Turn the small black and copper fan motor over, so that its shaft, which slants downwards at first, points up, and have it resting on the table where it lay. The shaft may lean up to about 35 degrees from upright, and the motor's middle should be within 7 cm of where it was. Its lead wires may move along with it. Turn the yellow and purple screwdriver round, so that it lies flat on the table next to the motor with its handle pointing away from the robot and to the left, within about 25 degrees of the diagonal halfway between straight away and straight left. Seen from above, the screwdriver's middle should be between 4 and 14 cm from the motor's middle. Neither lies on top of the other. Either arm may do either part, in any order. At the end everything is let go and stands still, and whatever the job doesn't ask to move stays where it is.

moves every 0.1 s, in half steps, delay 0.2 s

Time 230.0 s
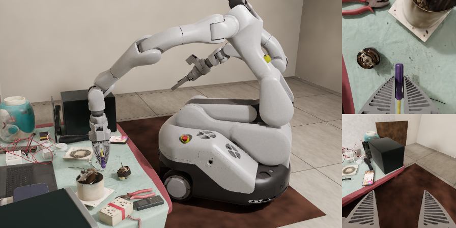C520 R507655797426561526531497595119e640611734 L419711656503600501402503482019e475564647 E500536

L501512483500522500490
L498516480499530503490
L498514482499524503490
L500514485500520500490
L498516482500524500490
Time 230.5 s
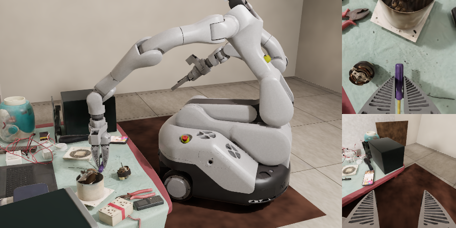C520 R507655797426561526531497595119e640611734 L419714653502600500400502505019e475566646 E500536

L500516481498524501490
L503512489498516501490
L501510491500514500490
L501512489501516502490
L502512487498516501490
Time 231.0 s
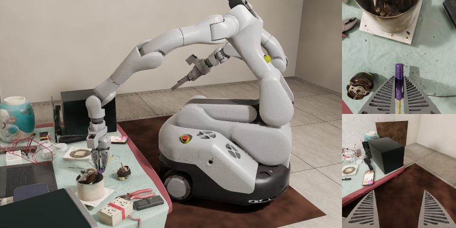C520 R507655797426561526531497595119e640611734 L418717649501600501402501521019e476569646 E500536

L501512489498514501490
L499510490498514501490
L501510491500512500490
L500506494500506500490
L502508493498504501490
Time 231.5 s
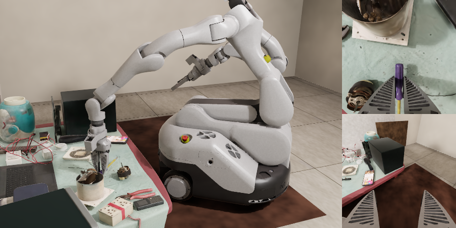C520 R507655797426561526531497595119e640611734 L418719647501600501405500533019e477572647 E500536

L501510496
L499510496498506501490
L501510496
L501510497
L501510497500504500490
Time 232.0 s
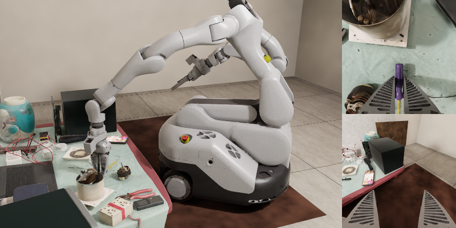C520 R507655797426561526531497595119e640611734 L418721646501600500406500535019e477575648 E500536

L501510497500506500490
L501510497
L501510497498504501490
L503510497498506501490
L502506499
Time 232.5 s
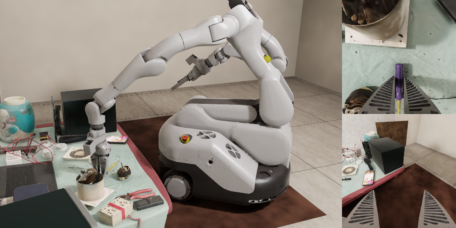C520 R507655797426561526531497595119e640611734 L418723646500600500407500537019e478578649 E500536

L499504498
Le503508510
hold
L494498508
L495498506
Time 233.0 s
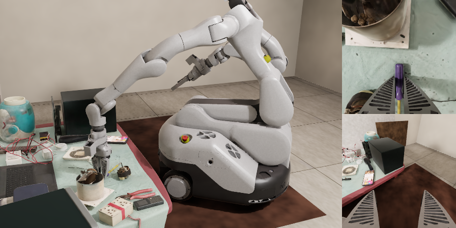C520 R507655797426561526531497595119e640611734 L419724645501600499408501539019e479579650 E500536

hold
hold
hold
hold
hold
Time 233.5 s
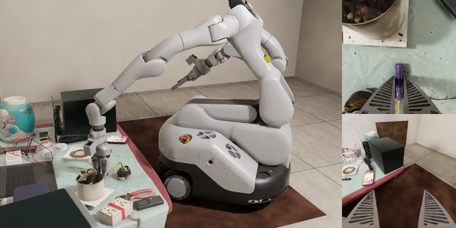C520 R507655797426561526531497595119e640611734 L419724646500600500408500540019e479579650 E500536

hold
hold
L501500502502498499518
L501500502500498500518
L503502501500500500516
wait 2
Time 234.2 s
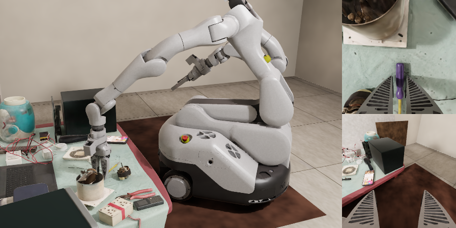C520 R507655797426561526531497595119e640611734 L418724646500600500408500539034e478578650 E500536

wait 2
L500472500
L500446500
L491412497
L488394495
L485386498
